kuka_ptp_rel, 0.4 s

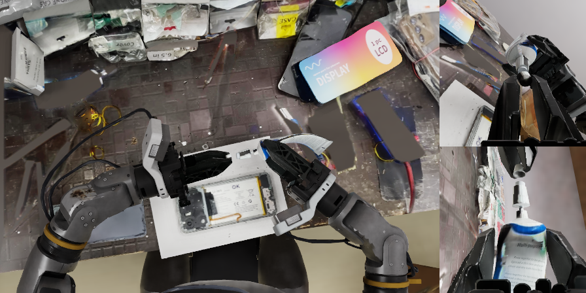R joints 7 -25 -7 -18 -49 -51 16, 250 -68 122, 64 77 -3, 8 -3 100, 44. L joints -13 43 -13 -24 -85 43 -23, 233 0 126, 29 -96 -2, -67 -22 71, 12. Camera 131 -1 852, 17 1 -99, 1 -100 -1

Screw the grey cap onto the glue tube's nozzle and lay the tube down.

R: GRIP(0.0)
L: PTP_REL {A1 -0.84, A2 -1.36, A3 -1.13, A4 0.07, A5 0.36, A6 -0.14, A7 1.40}
L: GRIP(0.0)
